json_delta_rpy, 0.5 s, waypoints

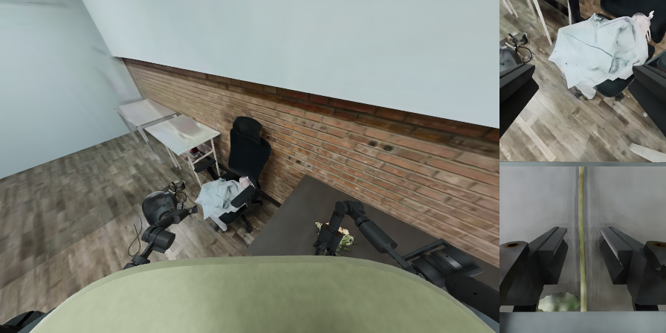R 333 -377 29, -35 10 -93, 74 64 -21, 32. L 593 396 148, 74 -2 -67, -1 -100 2, 78. Base. Camera 120 0 932, 73 1 -69, -1 -100 -2

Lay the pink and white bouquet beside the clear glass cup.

{"right": {"position": {"x": 9.3, "y": 6.6, "z": 54.6}, "rotation": {"roll": 0.1, "pitch": 0.0, "yaw": 0.2}, "grip": 0.44}, "left": {"position": {"x": 0.0, "y": 0.0, "z": 0.2}}}
